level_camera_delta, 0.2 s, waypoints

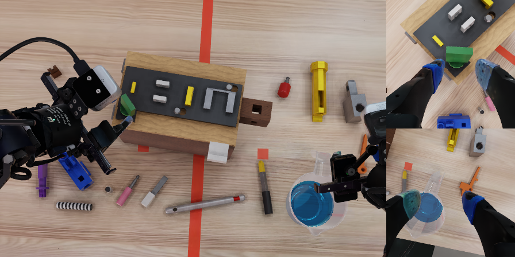R 230 639 120, -4 87 49, 99 -4 16, 47. L -109 654 191, 56 72 41, 58 1 -81, 36. Camera 819, 0 97 24, 100 0 0

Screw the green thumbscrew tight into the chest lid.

R500500500500500500501 L502476510479501529499
